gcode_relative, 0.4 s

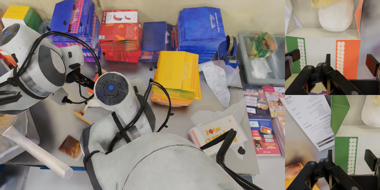R 415 98 96, 30 8 -95, 39 90 20, 62. L 476 218 102, 11 -30 -95, 49 85 -21, 66. Camera 152 3 753, 41 1 -91, 4 -100 1

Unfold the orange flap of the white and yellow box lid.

T1 G91 G1 X-0.5 Y0.0 Z-3.2 A0.0 B0.0 C0.0 S61.5
T2 G91 G1 X-0.3 Y0.1 Z-3.3 A0.0 B0.0 C0.0 S65.2
